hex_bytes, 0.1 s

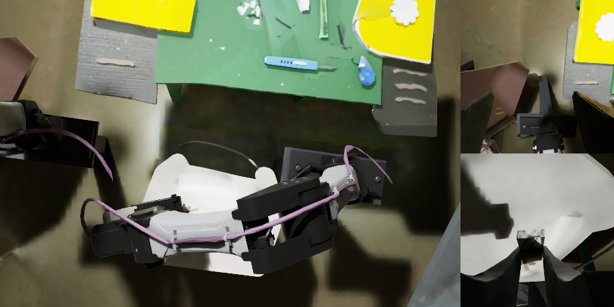R -31 890 -120, 1 100 1, -19 0 98, 23. L -320 541 322, 4 86 50, 100 1 -9, 87. Camera 1374, 9 100 0, 100 -9 0

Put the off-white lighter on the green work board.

7F084B7DD7F77FA800FFF800800800800800800000
